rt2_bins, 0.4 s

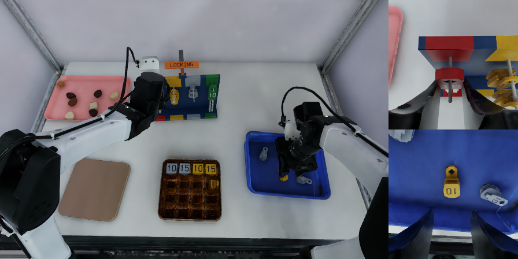R 264 -313 62, 9 1 -100, 9 -100 0, 41. L 500 113 137, 89 6 -46, 7 -100 0, 26. Camera 27 -23 737, 49 1 -87, 1 -100 0

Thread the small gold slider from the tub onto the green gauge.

0 128 128 128 128 128 128 142 128 128 128 128 128 128 255
